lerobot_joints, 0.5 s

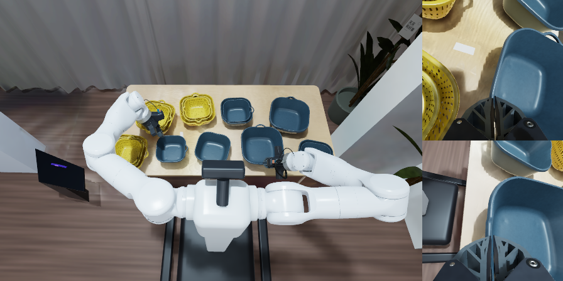R joints -85 16 45 -129 23 -1 21, 281 -231 102, 29 50 -82, 94 1 34, 2. L joints 5 -34 18 -66 -40 22 -75, 426 289 99, -16 -42 -89, -91 -30 30, 1. Camera -193 31 1240, 46 0 -89, 1 -100 0
{"right_j1.pos": -84.9, "right_j2.pos": 16.0, "right_j3.pos": 45.3, "right_j4.pos": -129.1, "right_j5.pos": 22.7, "right_j6.pos": -1.3, "right_j7.pos": 21.1, "right_grip.pos": 3, "left_j1.pos": 4.6, "left_j2.pos": -34.4, "left_j3.pos": 17.9, "left_j4.pos": -66.1, "left_j5.pos": -39.9, "left_j6.pos": 22.2, "left_j7.pos": -75.0, "left_grip.pos": 2}

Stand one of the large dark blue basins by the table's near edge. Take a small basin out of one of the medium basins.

{"right_j1.pos": -86.3, "right_j2.pos": 13.4, "right_j3.pos": 44.8, "right_j4.pos": -127.4, "right_j5.pos": 20.3, "right_j6.pos": -1.1, "right_j7.pos": 20.5, "right_grip.pos": 22, "left_j1.pos": 7.7, "left_j2.pos": -37.0, "left_j3.pos": 18.3, "left_j4.pos": -62.3, "left_j5.pos": -40.2, "left_j6.pos": 19.3, "left_j7.pos": -74.1, "left_grip.pos": 0}
